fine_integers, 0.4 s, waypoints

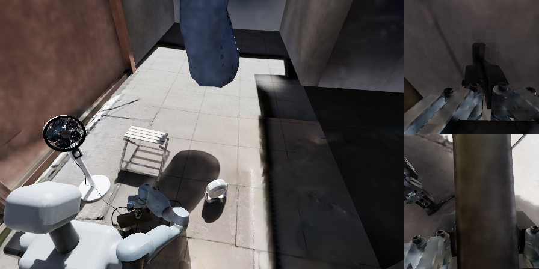R 411 62 155, -16 37 -91, 90 44 2, 44. L 329 39 45, 42 -26 -87, -73 47 -50, 3. Camera -224 -513 1587, 73 11 -67, 14 -99 0
41080,6225,15491,-14713,-23575,-3334,4358,32938,3913,4472,-13535,24662,-6543,307

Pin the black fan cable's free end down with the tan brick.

40899,6213,13761,-14663,-23624,-3303,0,32945,3915,4475,-13536,24666,-6529,0
